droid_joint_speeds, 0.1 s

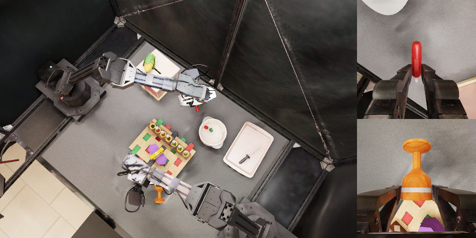R joints 10 35 -13 3 96 -108, -77 -79 81, 2 -48 -88, -45 78 -43, 44. L joints 27 44 -34 14 84 -116, 289 17 60, 16 18 -97, -79 61 -2, 13. Camera -63 -174 1107, 22 18 -96, 61 -79 -1

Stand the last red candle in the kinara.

[0.19, -0.01, 0.03, -0.81, 0.27, 1.11, 1.00, -0.04, -0.12, 0.43, -0.06, -0.18, -0.66, 1.00]
